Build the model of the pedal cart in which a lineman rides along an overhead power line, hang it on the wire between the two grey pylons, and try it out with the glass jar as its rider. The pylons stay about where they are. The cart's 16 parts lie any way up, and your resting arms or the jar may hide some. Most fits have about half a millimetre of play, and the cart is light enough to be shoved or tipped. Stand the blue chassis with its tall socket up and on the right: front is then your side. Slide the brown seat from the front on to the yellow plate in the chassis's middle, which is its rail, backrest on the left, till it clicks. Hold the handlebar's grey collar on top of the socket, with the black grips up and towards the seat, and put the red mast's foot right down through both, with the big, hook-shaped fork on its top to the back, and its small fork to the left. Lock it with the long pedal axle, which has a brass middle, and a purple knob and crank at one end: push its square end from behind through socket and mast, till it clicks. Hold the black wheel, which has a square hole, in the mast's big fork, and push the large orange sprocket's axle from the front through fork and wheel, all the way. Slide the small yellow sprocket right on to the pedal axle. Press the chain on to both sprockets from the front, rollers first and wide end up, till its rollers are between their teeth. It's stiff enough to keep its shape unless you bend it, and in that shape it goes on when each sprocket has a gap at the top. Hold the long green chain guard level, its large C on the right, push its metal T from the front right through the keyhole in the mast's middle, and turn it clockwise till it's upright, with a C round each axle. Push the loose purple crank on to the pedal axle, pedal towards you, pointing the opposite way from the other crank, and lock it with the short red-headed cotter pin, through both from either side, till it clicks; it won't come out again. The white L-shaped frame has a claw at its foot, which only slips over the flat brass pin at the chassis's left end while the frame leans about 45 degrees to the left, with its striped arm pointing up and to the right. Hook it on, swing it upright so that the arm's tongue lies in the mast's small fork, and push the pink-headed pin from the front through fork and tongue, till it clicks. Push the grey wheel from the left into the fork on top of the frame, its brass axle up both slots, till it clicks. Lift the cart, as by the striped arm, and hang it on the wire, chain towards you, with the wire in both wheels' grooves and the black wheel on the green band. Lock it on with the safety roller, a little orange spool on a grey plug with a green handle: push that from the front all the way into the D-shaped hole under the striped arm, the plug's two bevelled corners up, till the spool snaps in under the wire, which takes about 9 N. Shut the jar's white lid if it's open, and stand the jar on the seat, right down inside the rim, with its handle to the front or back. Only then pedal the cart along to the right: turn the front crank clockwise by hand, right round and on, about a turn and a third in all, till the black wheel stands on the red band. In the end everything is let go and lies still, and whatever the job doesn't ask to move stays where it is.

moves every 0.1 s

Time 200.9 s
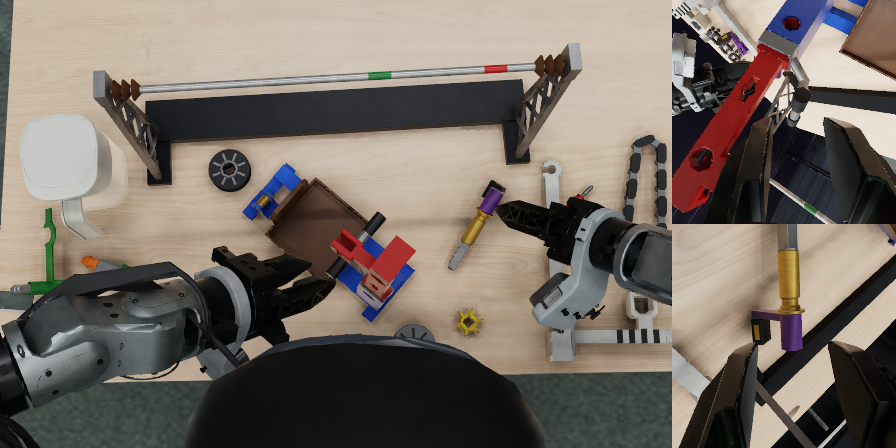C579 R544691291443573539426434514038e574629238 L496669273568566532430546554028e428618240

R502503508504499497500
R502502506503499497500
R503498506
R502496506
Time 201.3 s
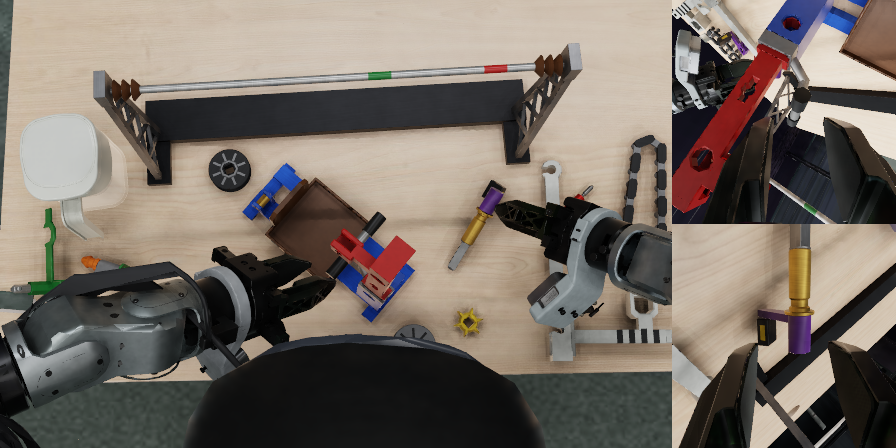C579 R544693292445573540424436512038e574630239 L496669273568566532430546554028e428618240

R501496505
R501496505
R501495505
R501495505
R501495505
R501495505
R501495505
R501495505
R501495505
R501495505
R501495505
R501496505
R501497504
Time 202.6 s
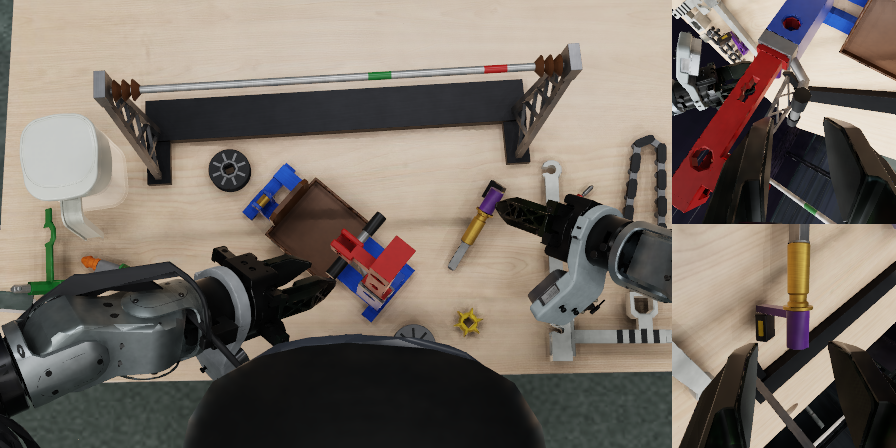C579 R544692292445573540424436511038e574629239 L496669273568566532430546554028e428618240

R501498502
hold
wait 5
R496505504498500498500
R492508507497501497500
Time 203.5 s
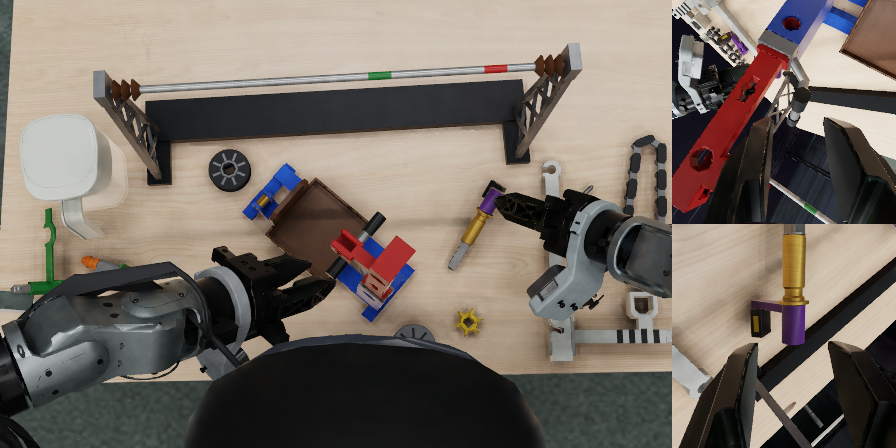C579 R544692294445573540423437511038e573630240 L496669273568566532430546554028e428618240

R493509505497501497500
R495511501497501498500
R495511502
R494511503
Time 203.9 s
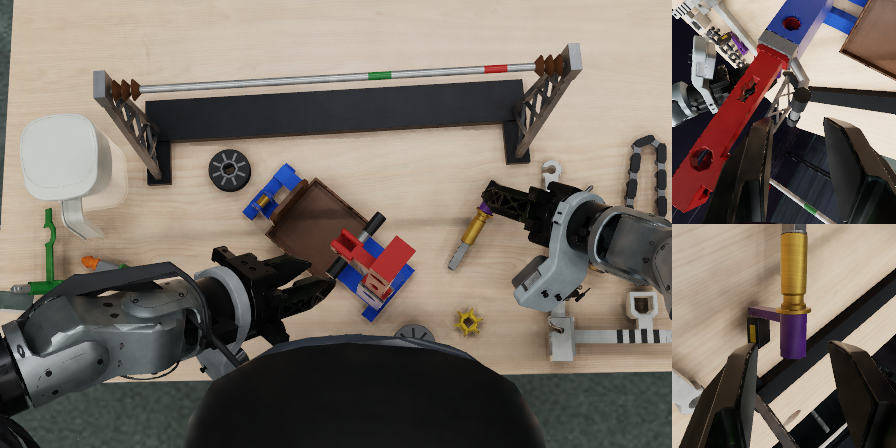C579 R542695296447576539422439514038e570631243 L496669273568566532430546554028e428618240

R495509503
R496509502
R495508502
R496507501e497498507
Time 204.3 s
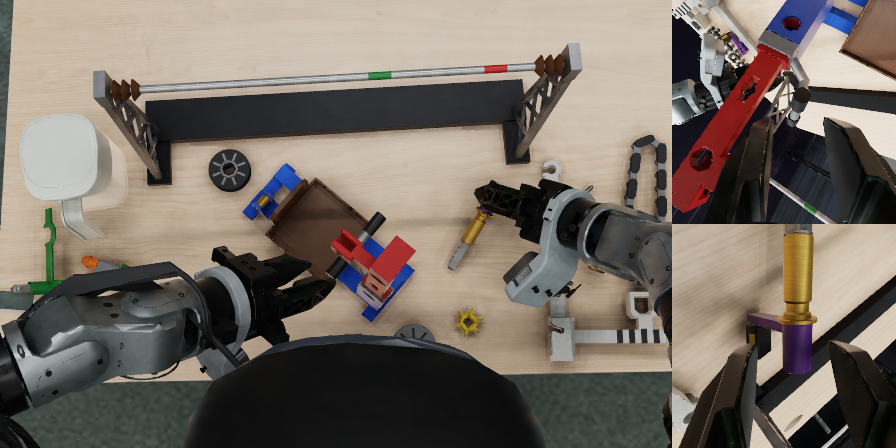C579 R540697297448576539422439514038e568632245 L496669273568566532430546554028e428618240

R496506501e498497507
R496505500
R498505499
R497502499
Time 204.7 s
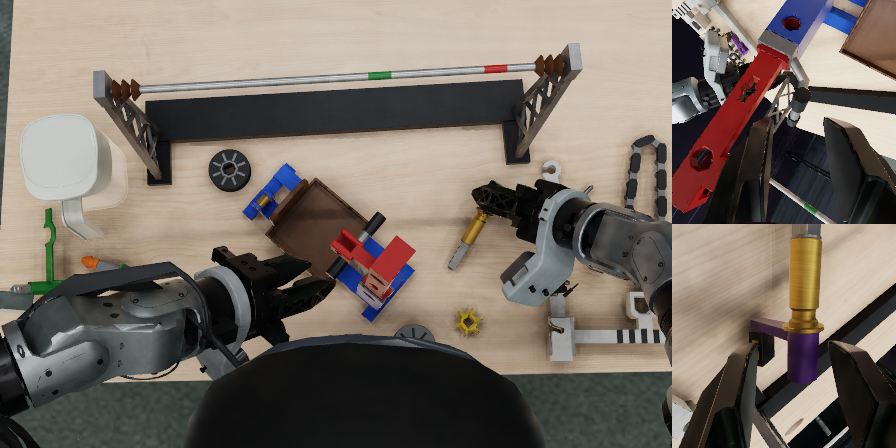C579 R540699297448576539422439514038e568631246 L496669273568566532430546554028e428618240

R497501500500500500462
R497500500500500500462
R497500500500500501477
R499502499499500500486
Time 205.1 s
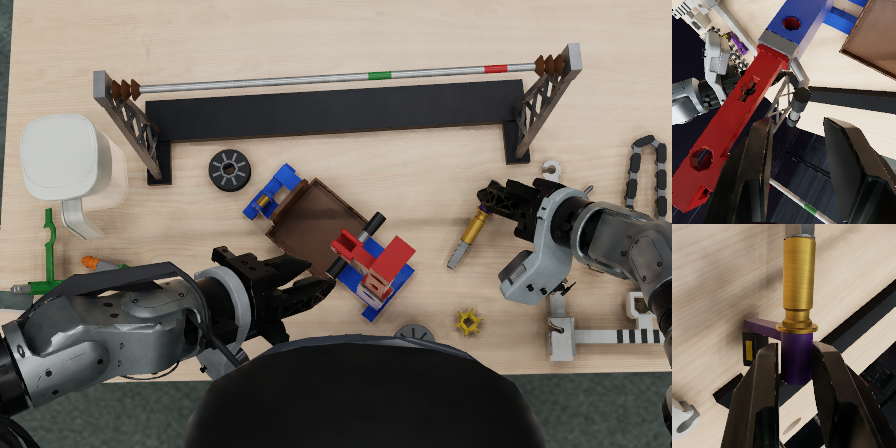C579 R539698297448576539422439513015e568631246 L496669273568566532430546554028e428618240

R499502499499500500486
R499502499499500500486
R499502499
R499502499
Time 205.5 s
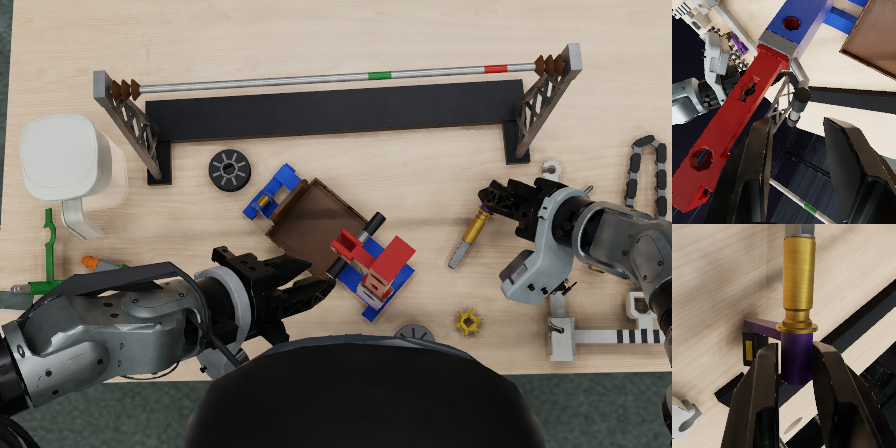C579 R540698297448576539422439514015e568631247 L496669273568566532430546554028e428618240

R498502499
R498502499
R498502499
R498502499
R498502499
R498502498
R498502498
R498502498
R498502498
R499502498
R499502498
R498502498
R500497499 L495496497494498495500
R501492500 L490492493489495490500
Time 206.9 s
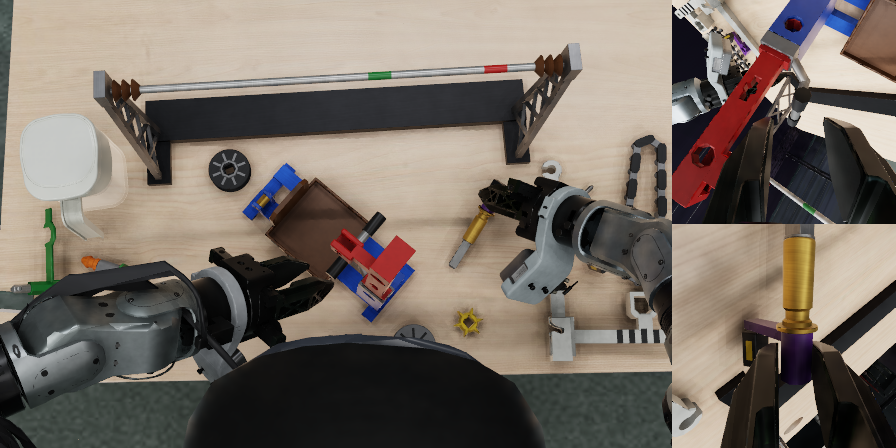C579 R540698297448576539421440514015e568631247 L495669272569565530430550552028e427617239

R500484500 L488490492484493487500
R498479501 L490489492483492486500
R496479500 L491489493482492487500
R495481501 L491491492482491487500
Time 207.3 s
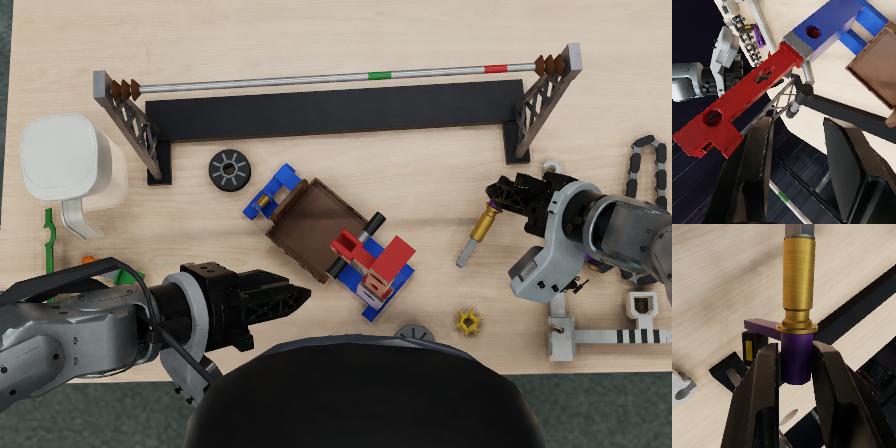C579 R541692297449577538421440514015e572628245 L491665269576560524435569533028e425610237

R496482501499503504490 L492491492482491487500
R497483501497505505490 L493492492482491487500
R498484503492507508490 L494492493482491487500
R499485505489507510490 L494494493482491488500
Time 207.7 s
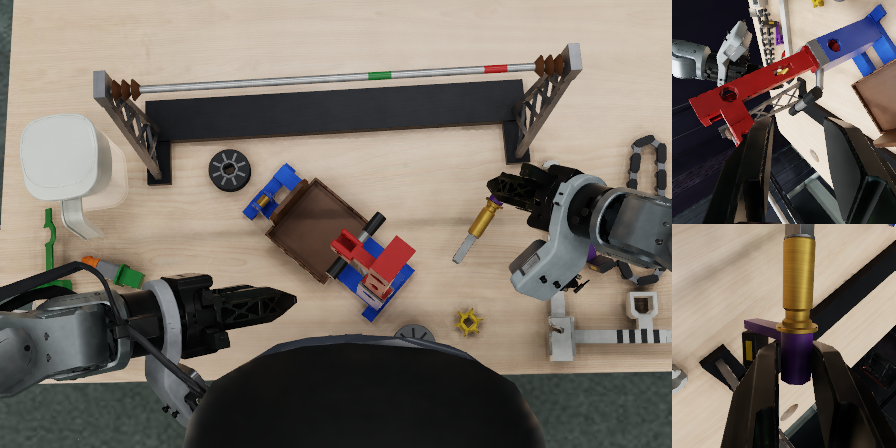C579 R540687298446576536425437521015e573627245 L489662267582553521444582512028e424607235

R498491505486507511490 L495495493482490488500
R495497503485507512490 L496496492481490488500
R485504498485506513490 L496497492481490488500
R477510493484504513490 L497497492481490488500
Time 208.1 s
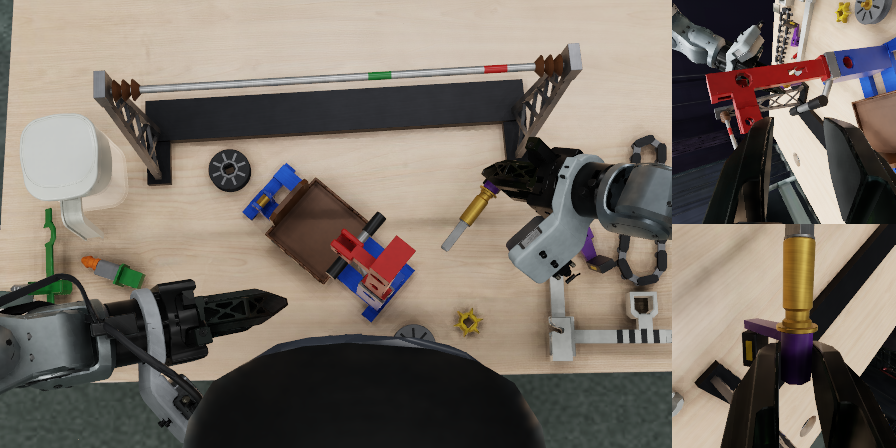C579 R537686299439574528436433537015e569626251 L488660264587545520457590489028e424606234

R475510492487503511490 L497498493481489488500
R478509493490503508490 L498498493481489488500
R485507494494502505490 L499499494482489488500
R486503497496501504490 L501500495482489488500
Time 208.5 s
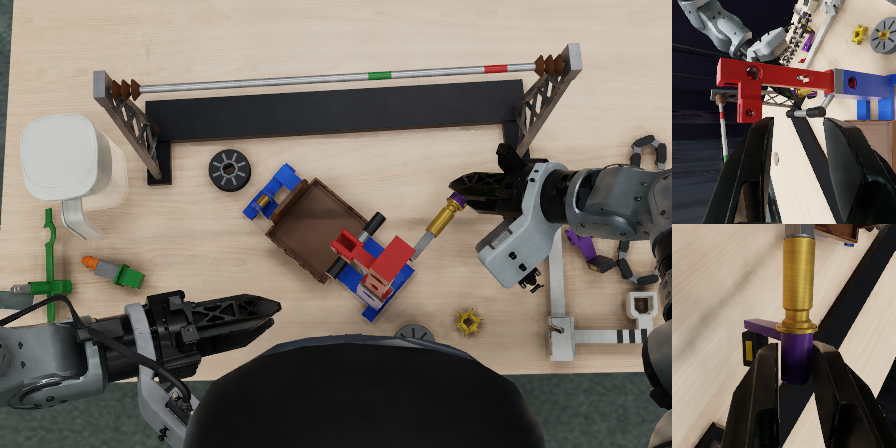C579 R530690296433571521443432546015e564628255 L488659262590536523472590466028e424607234

R492500499499500503490 L502501495482488488500
R494499500 L502501495482488488500
R497498501 L502502496482488488500
R498499501 L503502496482488488500
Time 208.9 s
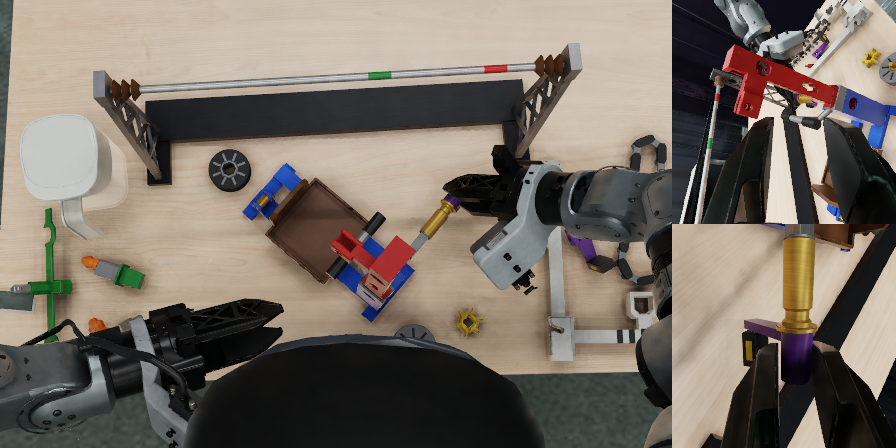C579 R529690296432570521444432547015e563628255 L489658261591529529491584446028e424609233

R498499501 L504503497482487488500
R498499501 L504504497482487489500
R497499501 L505505497483487489500
R497499501 L505506497483487489500
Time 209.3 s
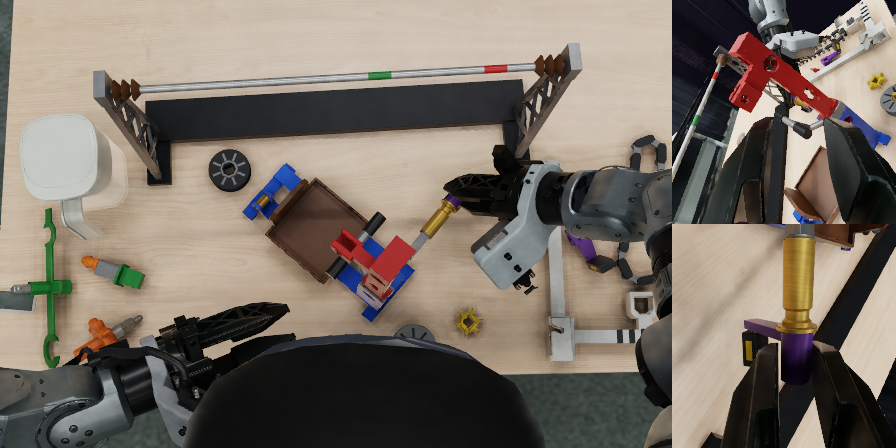C579 R529690296432570521444432547015e563628255 L492659260590522537511572431028e425613231

R497499501 L506508498483487489500
R497499500 L505509499483486490500e503516489
R497499500 L506510499482486490500e504517487
R497498501 L506509500483486490500
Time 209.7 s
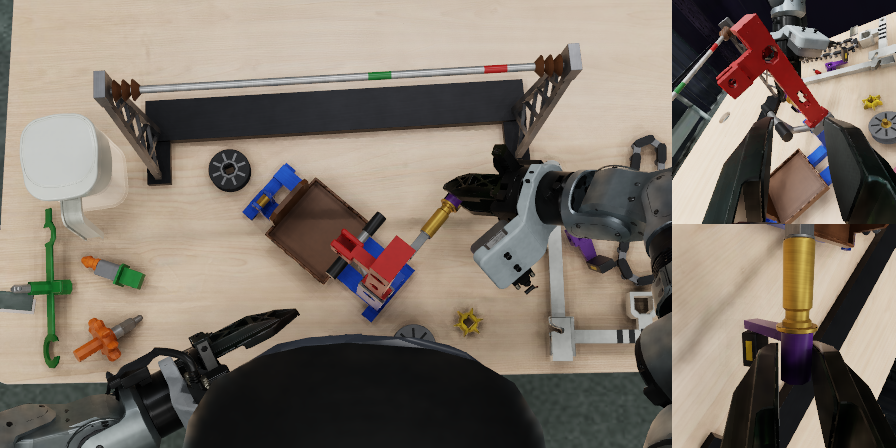C579 R529690296432570521444432547015e563628255 L494661260586519548532554422028e426619228

R497499500 L508509503485486490500
R497499500 L508511501484486491500
R497498501 L508514500483486491500
R497498501 L509514499483486491500
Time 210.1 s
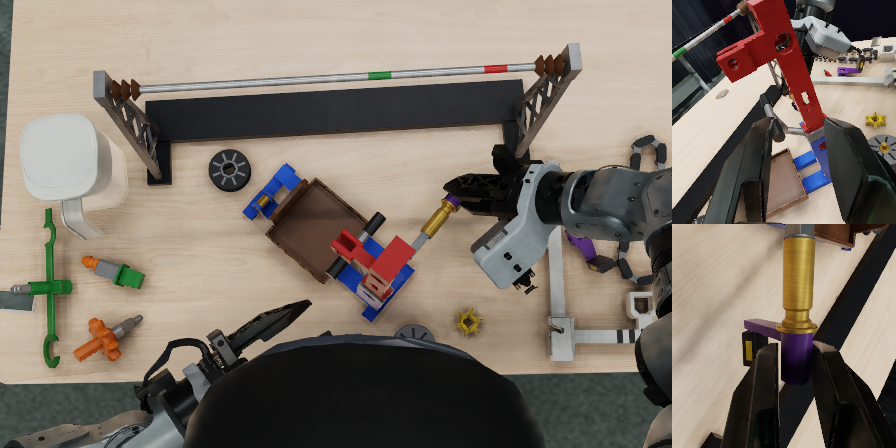C579 R529690296432570521444432547015e563628255 L498663262579518559551536422028e429625225

R497498501 L510515499484486490500
R497498501 L510517499483486491500
R497498501 L506513497488491495500
R497498501 L505512497490492496500
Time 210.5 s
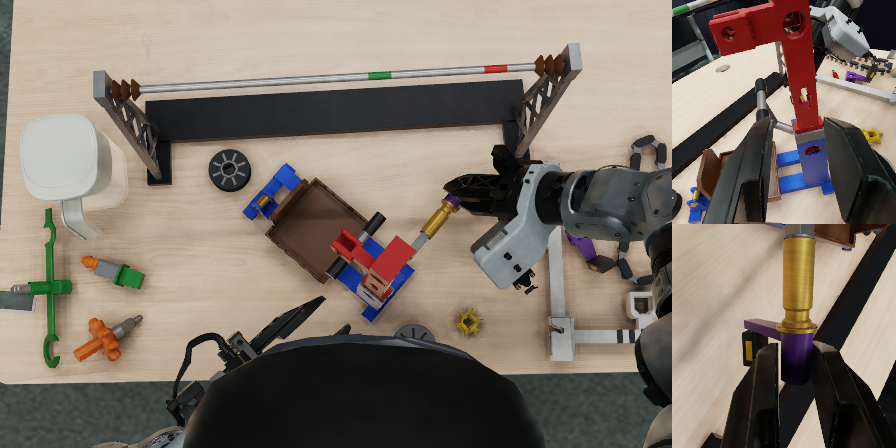C579 R529690296432570521444432547015e563628255 L501667264572519567564520426028e432631223

R497498501 L506511497490493496500
R497498501 L507511497490493495500
R497498501 L506510496491494496500
R497498501 L506510495492495496500
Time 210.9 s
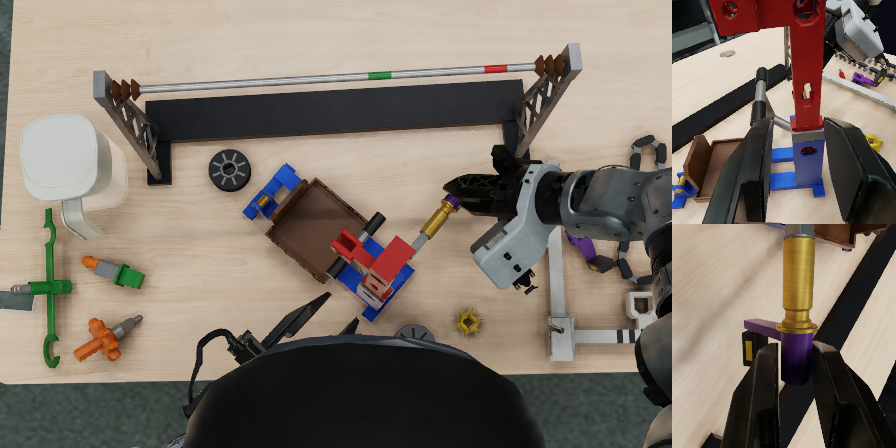C579 R529690296432570521444432547015e563628255 L502669265566521572571511431028e435634222

R498498501 L506509495493495497500
R498498501 L505509495493496497500
R498499501 L505507495494497498500
R498499501 L505507495494497498500
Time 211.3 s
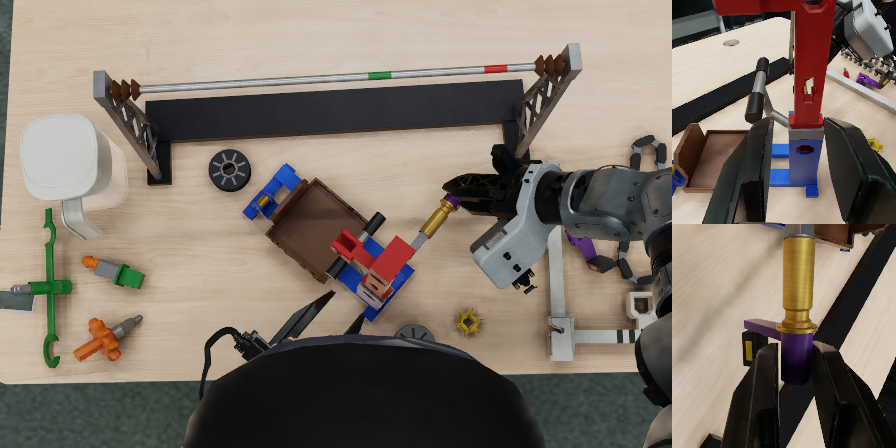C579 R528690296432570521444432547015e563628255 L504671266562524575576505435028e437636221

L504505494496498498500
L504504493497500498500
L503503493
L504501493
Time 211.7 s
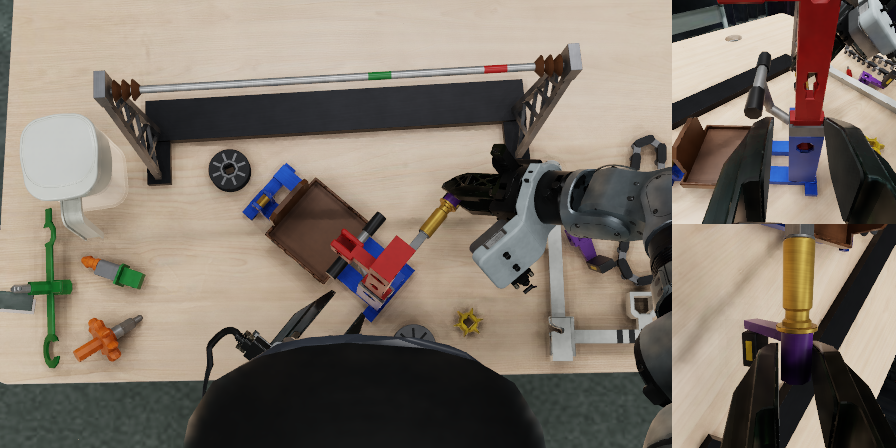C579 R528690296432570521444431547015e562628255 L504672266561524575577503436028e438637220

L504501493
L504501493
L504501493
L504501493
L504501493
L502501495
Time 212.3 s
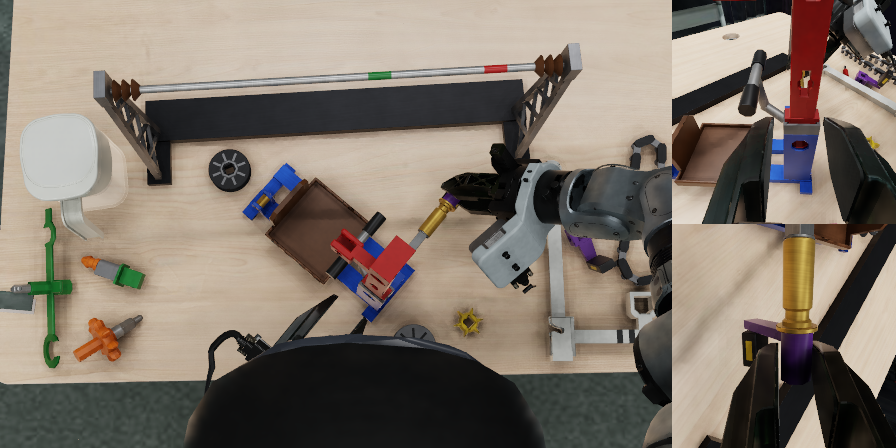C579 R528690296431570521444431547015e562628256 L504672265562525575577502436028e438637220

L501500497
L501500498
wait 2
R499500498498501499490 L505502504
R497499496497502498490 L509504509
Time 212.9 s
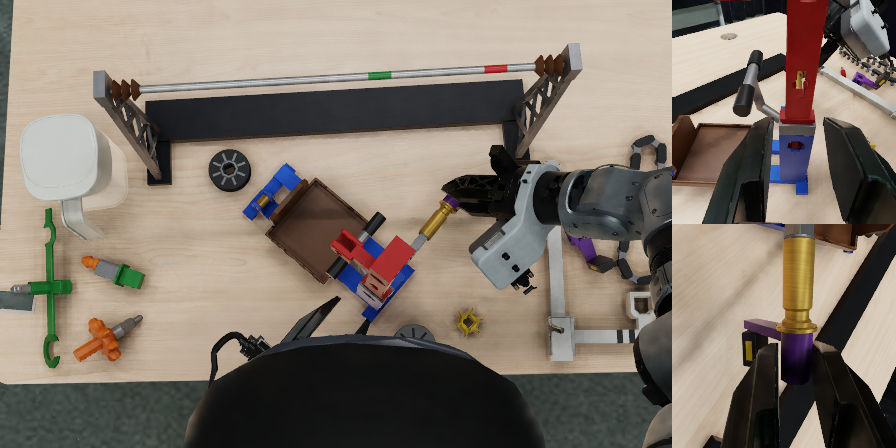C579 R528690295433571519443433548015e562628255 L505672265562525575577501436028e438638220

R496497497498502499490 L507505508
R498496501 L506505508
R500497502 L506504508
R501499500 L506503509
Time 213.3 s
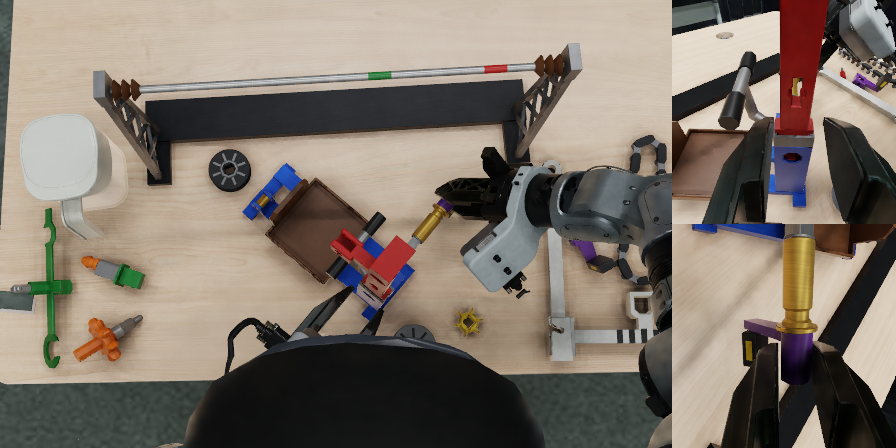C579 R527690295433572519443434549015e564630253 L508674267562525574577500436028e441640222

L504503507
R501499500 L504503508
L504502508
L503502508
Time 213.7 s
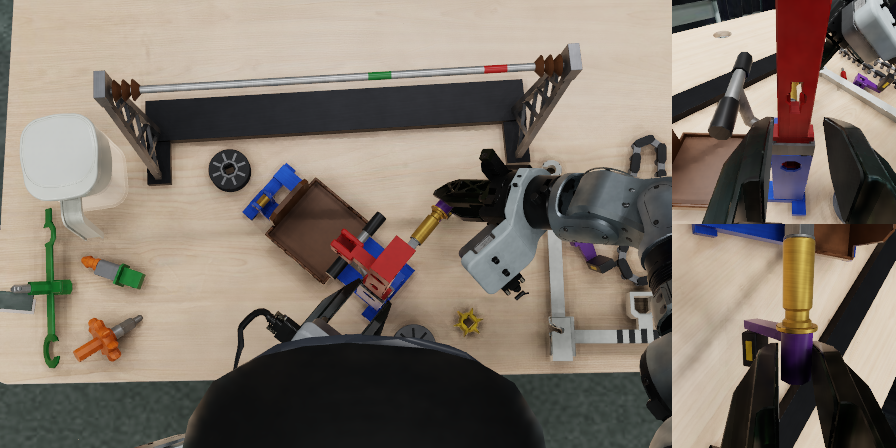C579 R526690295433572519443434549015e564630252 L510675269562526574576500435028e442641223

L502501507
R502500500 L502500506
L501500505
L500499504
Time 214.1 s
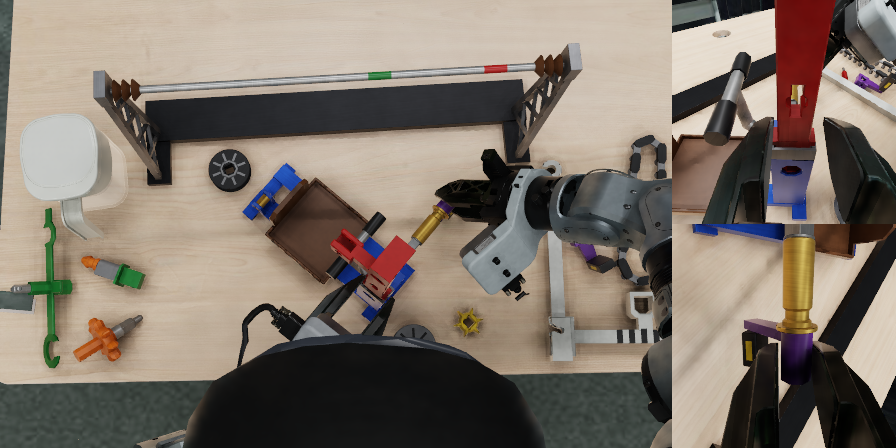C579 R527690295433572520443434549015e564630252 L511675270562526574576500435028e443642224

L500499504500500500471
L500499503500500500471
L501499502500500500480
L501499502501500500480
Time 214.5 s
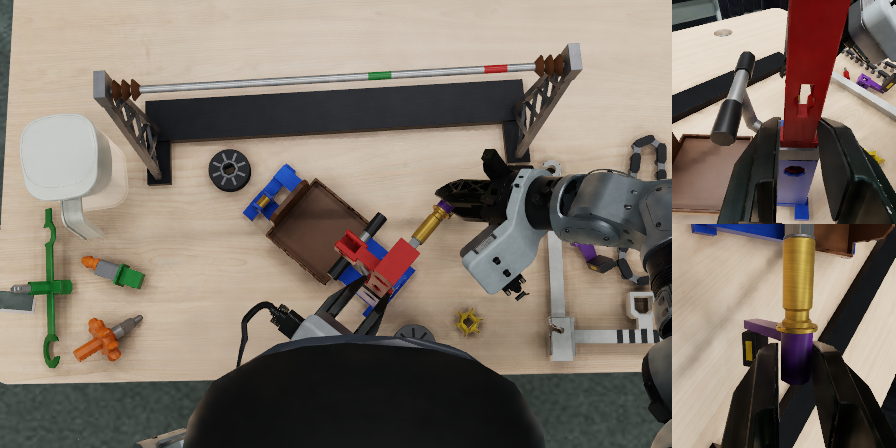C579 R527690295433572520444434549015e564630252 L510675270562526574577500436020e443642224

L501499502501500500480
L501499502
L500499502
L500499502
L500499502
L500499502
L500499502
L500499502
L500499502
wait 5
R500500500499500500490
hold
hold
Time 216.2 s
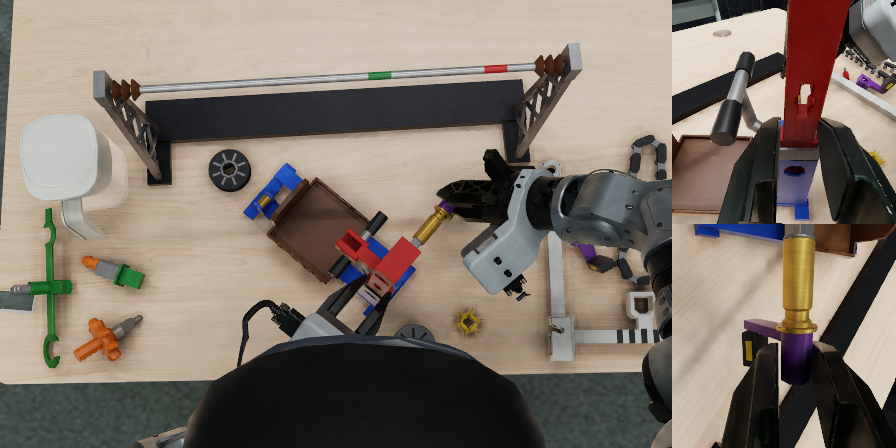C579 R527690294434572520444434550015e564630252 L511675271562526574577500436020e443642224

R498499499
R498499499
R497499499
hold
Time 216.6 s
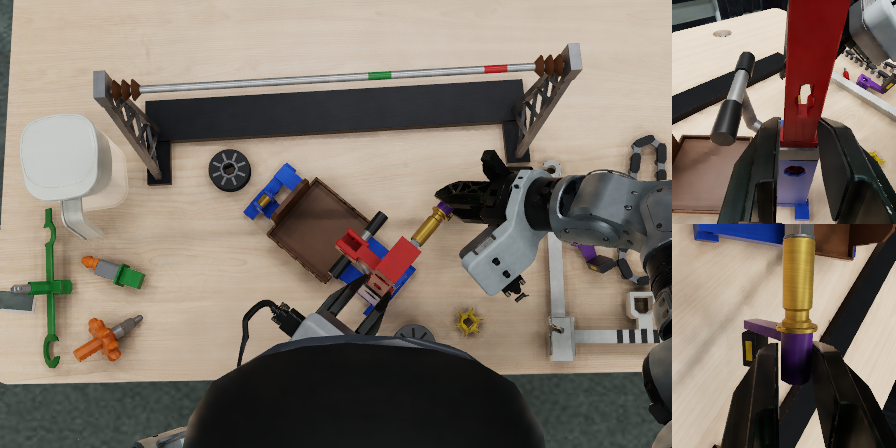C579 R526690294433572519443434550015e564630252 L511675271562526574577500436020e443642224

R499500499
R498500499
R498500499
R499500499
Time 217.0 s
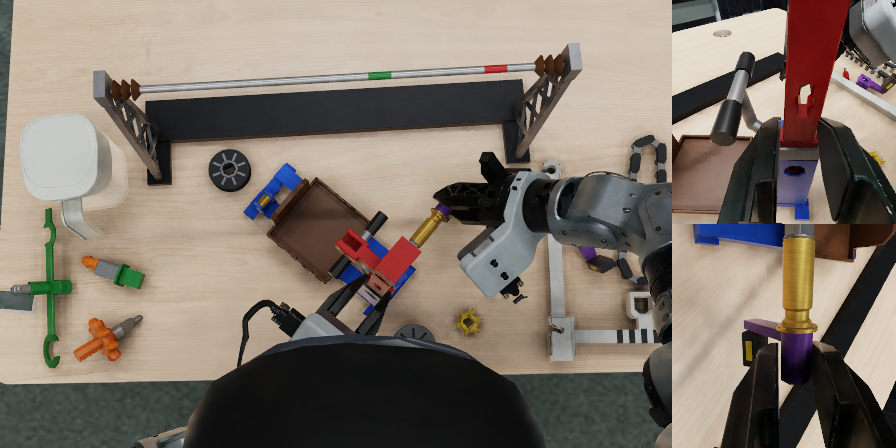C579 R526690294433572519443434550015e565630251 L511675271562526574577500436020e443642224

hold
hold
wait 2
R499500499500500501490
R498500499499499501490
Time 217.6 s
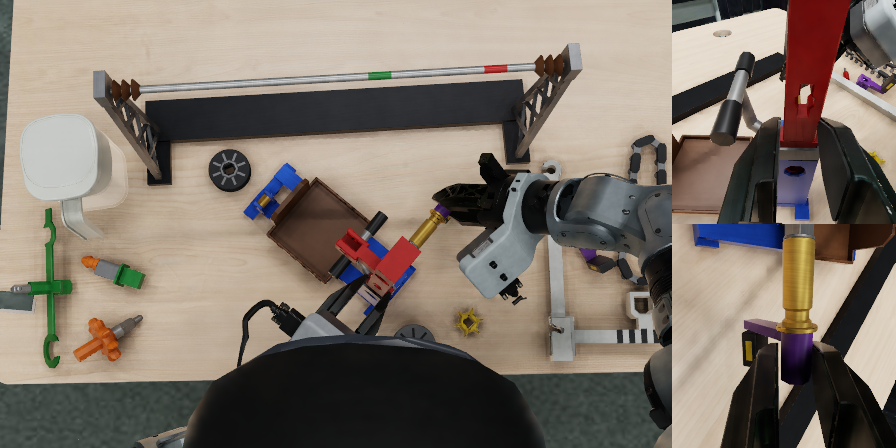C579 R526690293433572519444434550015e565631251 L511675271562526574577500436020e443642224

R497500497
R497501496
R494500494
R493500493
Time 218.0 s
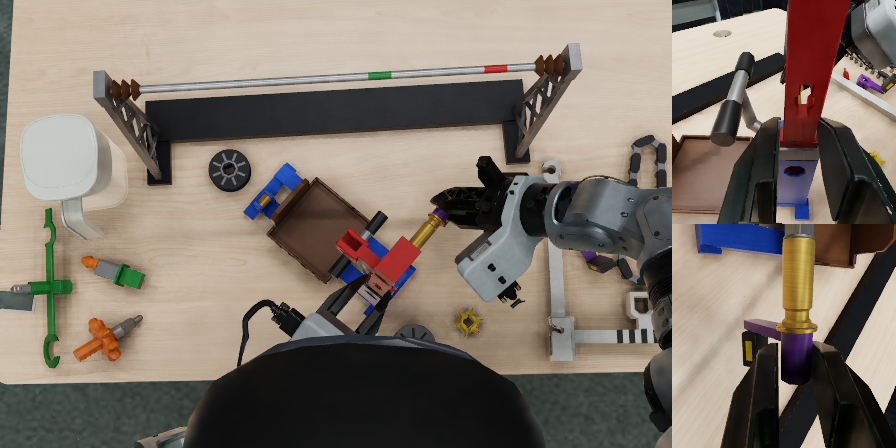C579 R525690292433572518444435551015e565631250 L511675271562526574577500436020e443642224

R493499494
R494498495
R494499495
R495499496
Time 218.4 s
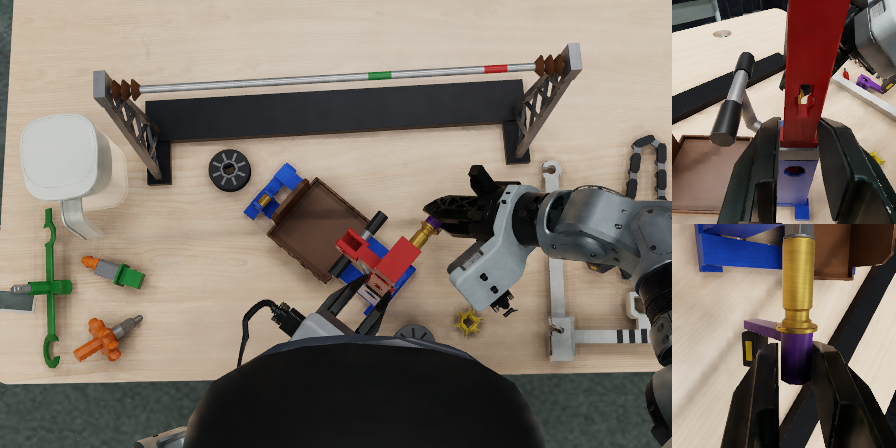C579 R523690290433572518444435550015e566632247 L511675271562526574576500436020e443642224

R495499495
R494499494
R495499495
R495499495
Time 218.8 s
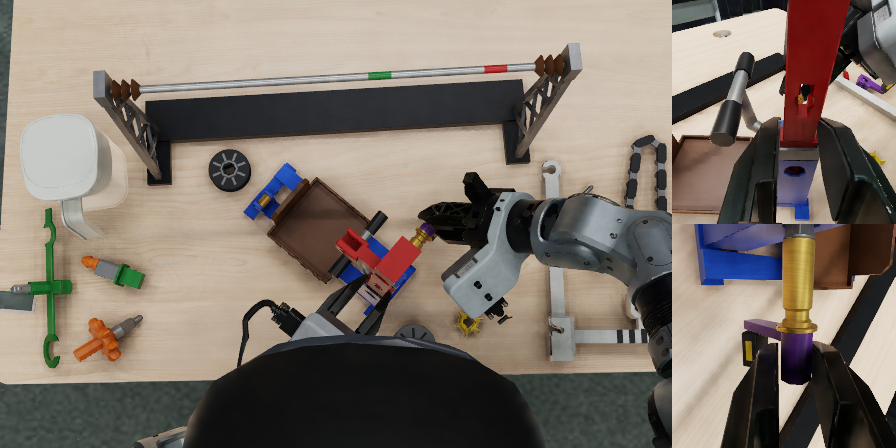C579 R522690289433572518444435550015e566633245 L511675271562526574576500436020e443642224

R494499494
R494499495
R494499494
R493499493
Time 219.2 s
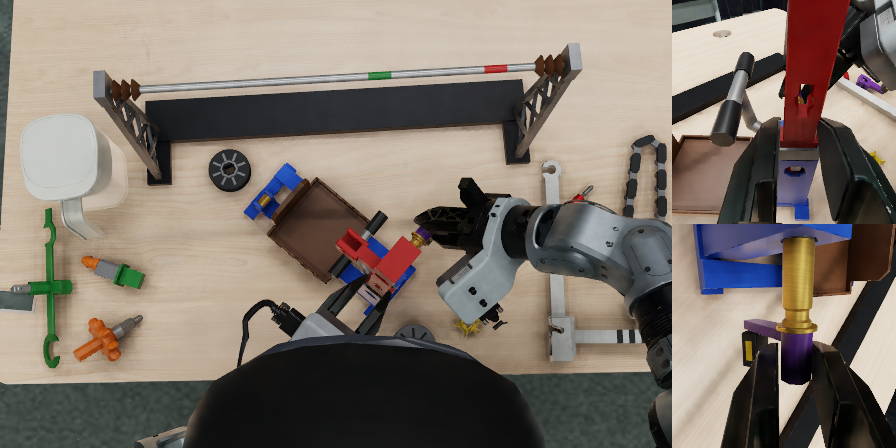C579 R521690287433572519444434550015e566634243 L511675271562526574576500436020e443642224

R493500493
R493500492
R492500491
R492500491
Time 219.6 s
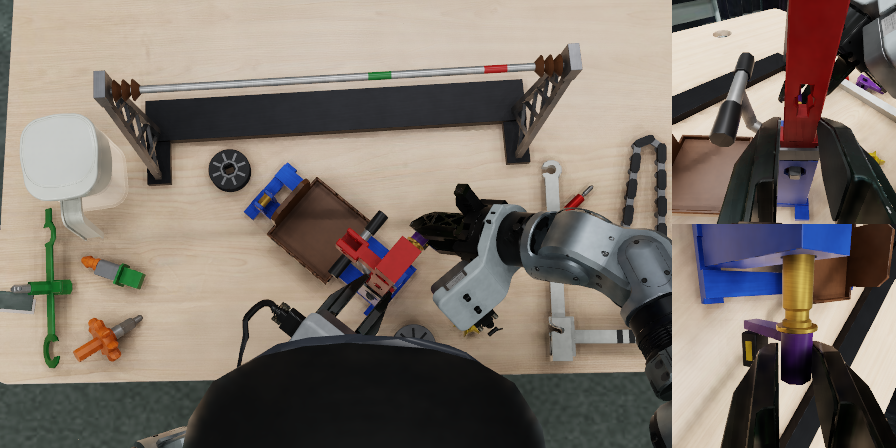C579 R520690286434572520444434550015e567635242 L511675271562526574576500436020e443642224

R491500491
R491500490
R491500490
R492500491
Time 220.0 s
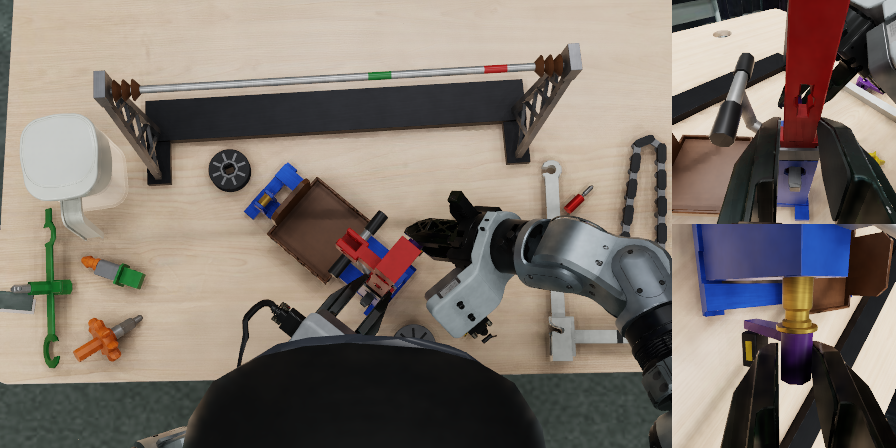C579 R519690285434572520444434550015e567635240 L511675271562526574576500436020e443642224

R491500490
R491500490
R491500489
R490500489
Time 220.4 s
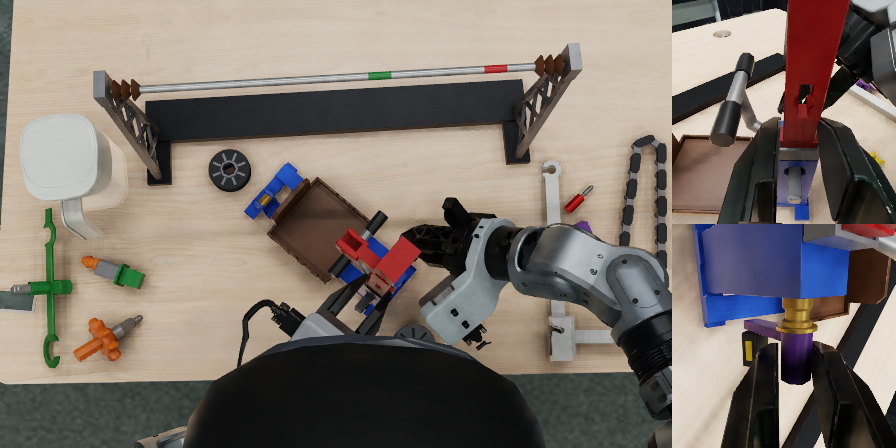C579 R518689283434572521444434551015e567636238 L511675271562526574576500436020e443642224

R491500490
R489500488499497501490
R487500486498497502490
R487500486498497502490
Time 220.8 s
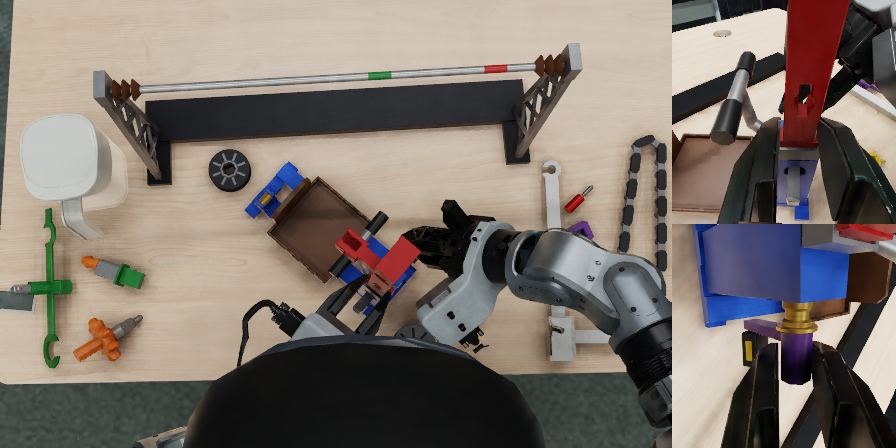C579 R517689283435573522444435551015e567636237 L511675271562526574577500436020e443642224

R488500486498496502490
R489501487498496503490
R491501489498496503490
R493501492498496503490
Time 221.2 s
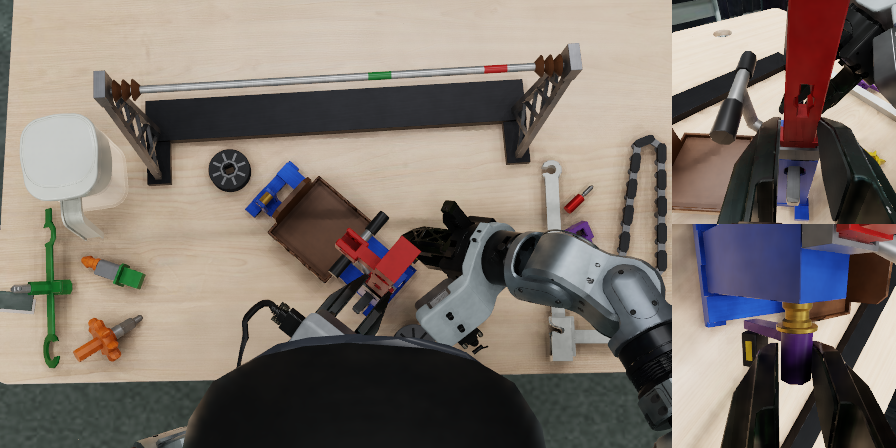C579 R517689283436573522444435552015e567636236 L511675271562526574577500436020e443642224

R493501491498496503490
R492500492498496503490
R494500494499497502490
R494500494499497501490
